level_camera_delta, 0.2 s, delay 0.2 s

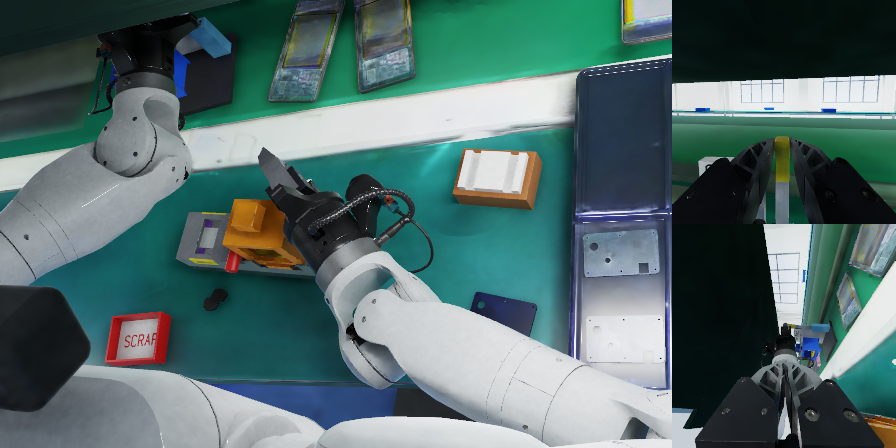R -422 668 427, -53 -14 84, -6 99 12, 0. L -595 627 722, -3 -12 99, 100 0 3, 16. Camera 817, -41 82 41, 89 45 0

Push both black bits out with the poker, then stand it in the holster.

R500500500499500501500 L500506500500497500484
